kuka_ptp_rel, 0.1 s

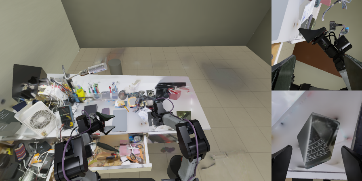R joints 14 105 60 -15 5 9, 387 -144 17, 51 3 -86, 6 -100 0, 85. L joints 17 92 35 23 60 -71, 348 168 128, 65 -70 -28, 34 -6 94, 84. Camera -88 14 886, 69 -1 -73, -3 -100 -1

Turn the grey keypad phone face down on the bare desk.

R: PTP_REL {A1 -0.01, A2 -0.04, A3 -0.03, A4 0.00, A5 0.03, A6 0.07}
R: GRIP(81.3)
L: GRIP(85.2)
